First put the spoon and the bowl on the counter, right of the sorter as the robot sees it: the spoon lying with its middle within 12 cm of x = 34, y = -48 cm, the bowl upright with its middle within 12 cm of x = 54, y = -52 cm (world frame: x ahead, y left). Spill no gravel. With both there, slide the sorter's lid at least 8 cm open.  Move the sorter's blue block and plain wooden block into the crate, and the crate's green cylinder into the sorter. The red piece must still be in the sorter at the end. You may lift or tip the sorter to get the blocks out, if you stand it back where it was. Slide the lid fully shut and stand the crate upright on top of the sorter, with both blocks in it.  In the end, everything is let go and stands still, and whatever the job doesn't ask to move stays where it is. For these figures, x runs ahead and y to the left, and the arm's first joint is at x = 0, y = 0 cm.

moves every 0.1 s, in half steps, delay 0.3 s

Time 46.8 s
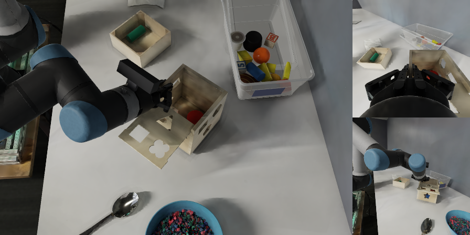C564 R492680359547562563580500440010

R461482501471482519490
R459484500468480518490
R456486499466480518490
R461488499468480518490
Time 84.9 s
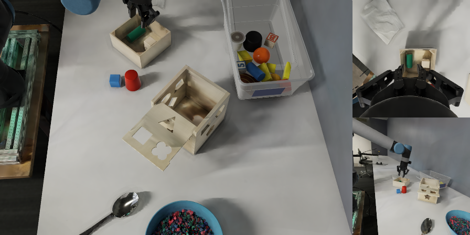C564 R470691422485598514572520433040

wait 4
R498510501
R496522502
R494534502
R491542504
R493536503
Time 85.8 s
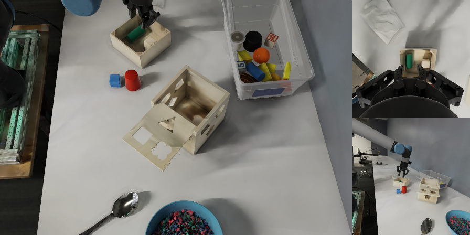C564 R471692422485598514572521434040

R492536506
R492534506
R492532506
R492532506
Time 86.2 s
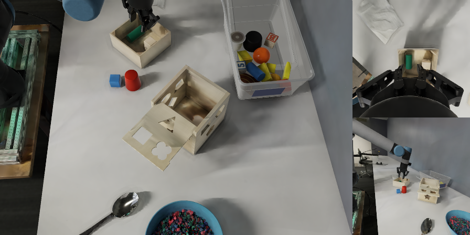C564 R470696422485598514572521433040

R490532506500502500500
R490530508
R492526508
R492524508
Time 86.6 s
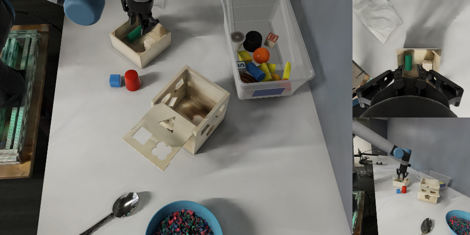C564 R469699422485598514572521433040

R492524508
R492522506
R493522505
R493520505
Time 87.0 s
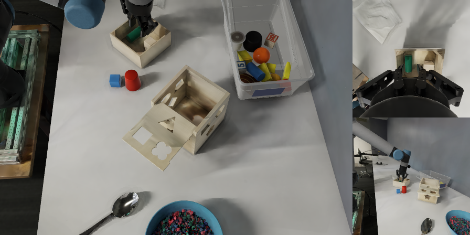C564 R469702423485598514571521433040

R493518505
R495516504
R495514504
R495514504
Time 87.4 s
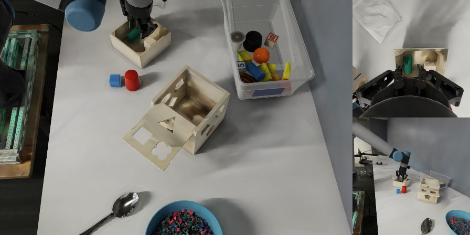C564 R468704423485598514571521433040

R495514504
R497514503
R497512503
R497512503
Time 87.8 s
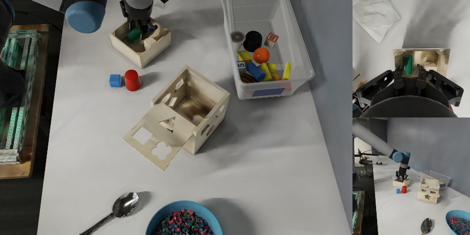C564 R468706423485598514571521433040

R497512503
R494512502
R494512502
R496512502
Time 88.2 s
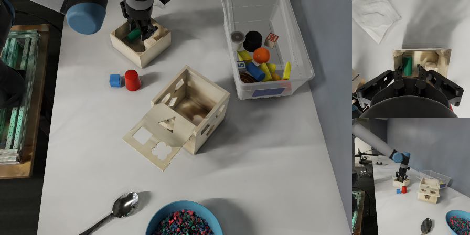C564 R468707423486598514571520433040

R496514500
R496514500
R496516500
R496516500
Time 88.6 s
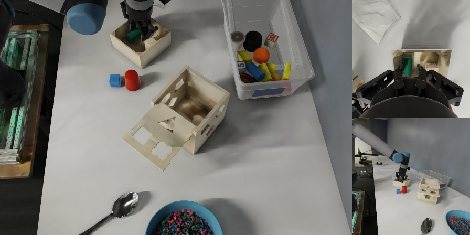C564 R469707423486598514571520433040

R495516498
R493514499
R493514499
R493512499
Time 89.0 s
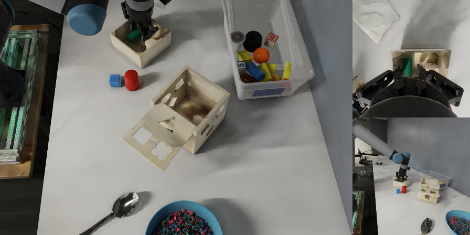C564 R469708423486598514571520433040

R493512499
R493512499
R493512499
R493512499
R493512499
R493512499
R493512499
R493512499
R493512499
R493512499
R493512499500500504460
R493510499500500504460
R493510499500500504460
R493510499
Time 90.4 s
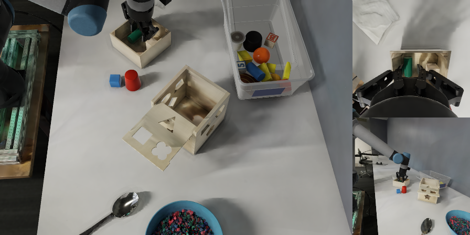C564 R469708423486598514571520433040

R493506499499500503475
R493502499499500503475
R495492498498500501475
R497482497
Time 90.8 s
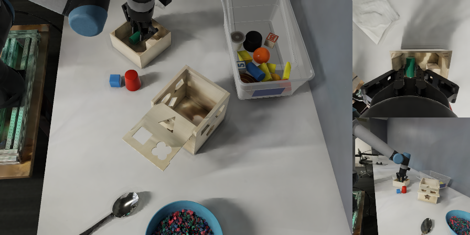C564 R469708423485598514571521433025

R498470496
R500462496
R503454497
R505452496
R507450495
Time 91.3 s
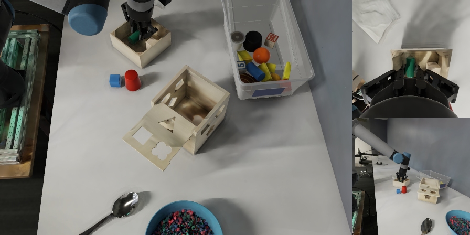C564 R468707423484598514571521433025

R507448495
R507448495
R507448495
R505458496
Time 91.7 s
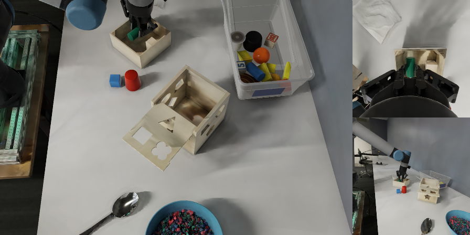C564 R469702423484598514571521433025

R503468497
R504478498
R502486499
R502490499
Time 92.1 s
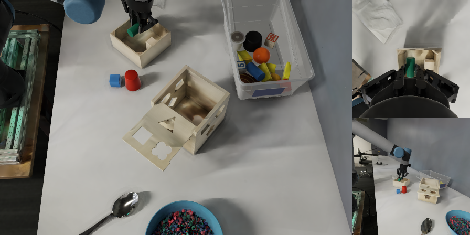C564 R469697422484598514571521432025

R502492499
R502492499
R502494499
hold
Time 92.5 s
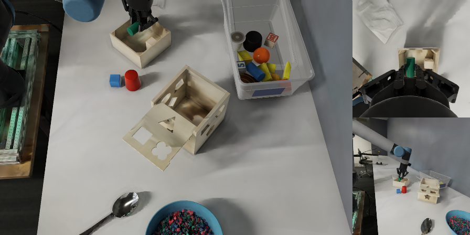C564 R469696422484598514571521433025

hold
hold
hold
hold
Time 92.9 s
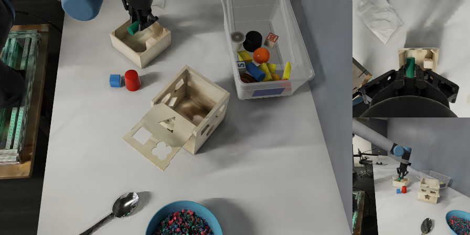C564 R470695422485598514571520433025

R522488474497506499490
R577450403488526492490
R638398300474554485490
R627404311477550486490
R650362225466572482490
R609392282475556487490
R610360218467572483490
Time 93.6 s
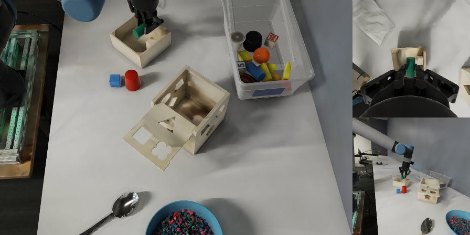C564 R480688409491599509563513423026

R576394282475554487490
R568378251472562486490
R543410316478546490490
R530420334481540491490
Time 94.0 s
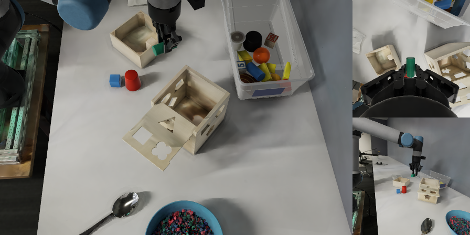C564 R494672379499600498541499409026

R519446388487528495490
R509468429492518497490
R505484461496510500490
R503496481
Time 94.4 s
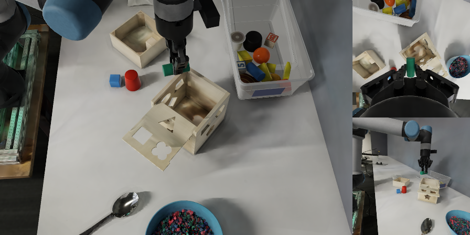C564 R500661356502599489523489403026

R502500490
R500504496
R501504497
R500504500
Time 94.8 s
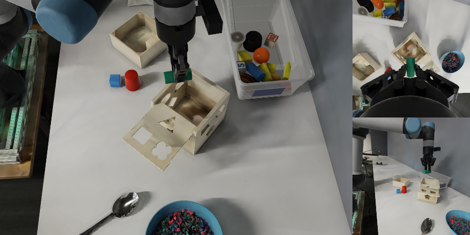C564 R500658352503599487519487403026

hold
hold
hold
hold
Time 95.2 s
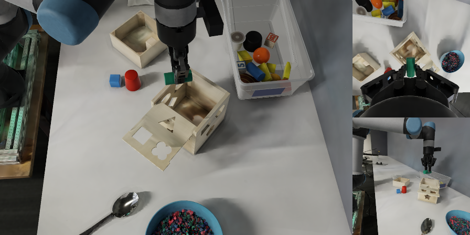C564 R500659351502599487518487403026

R506512498
R518542490495500498490
R534586477490498498490
R547636467483498496490
R555678460477498497490
R552706459474498496490
R546718464472498494490
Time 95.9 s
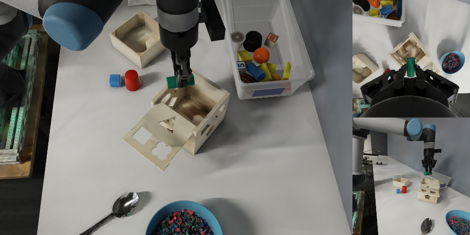C564 R503665349503599485518484403026

R531710470472498494490
R518684480476498495490
R508642488481498497490
R502594495488498498490
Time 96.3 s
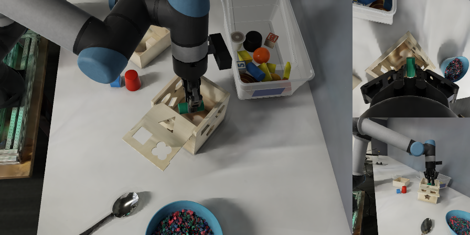C564 R509689344505596474519474405026

R499556498493498499490
R498530501
R498516501
R499508503
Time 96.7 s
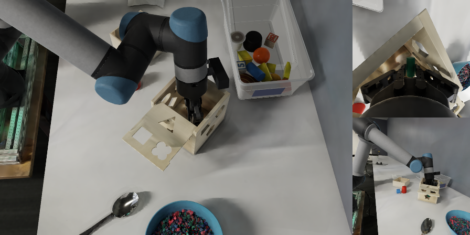C564 R510705343506594467519466408026

R499504503
hold
hold
hold
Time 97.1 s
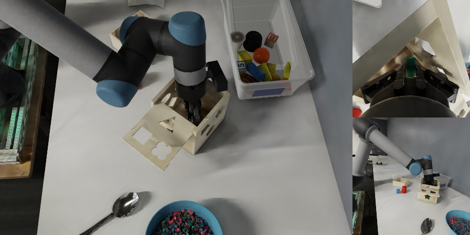C564 R510707342507594466519466408026

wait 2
R500498500500500500514
R500498500500500500508
R500498500500500500508
R500498500500500500508
